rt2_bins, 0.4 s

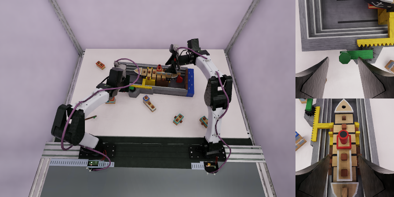R 476 -83 163, 9 93 -35, 100 -9 0, 53. L 373 183 111, 75 -11 -66, -15 -99 0, 54. Camera -168 6 935, 48 2 -88, 2 -100 -2

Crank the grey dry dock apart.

0 128 128 128 128 128 128 97 131 127 124 128 127 128 95
